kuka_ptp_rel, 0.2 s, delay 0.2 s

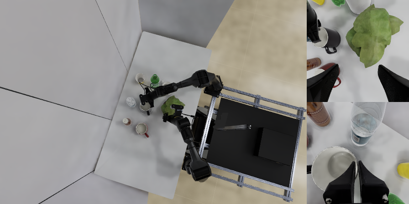R joints 34 120 -96 -6 37 -1, 460 -25 90, 48 26 -84, 58 -81 8, 6. L joints -54 90 -79 11 67 25, 246 44 178, 29 -14 -95, -95 -18 -26, 77. Camera 313 180 1351, 6 -17 -98, -95 -32 -1

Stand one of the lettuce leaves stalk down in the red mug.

R: PTP_REL {A1 -0.07, A2 -0.12, A3 -0.04, A4 0.34, A5 -0.29, A6 -0.10}
R: GRIP(0.0)
L: PTP_REL {A1 -0.55, A2 0.56, A3 0.10, A4 -0.18, A5 -0.36, A6 1.21}
L: GRIP(77.4)
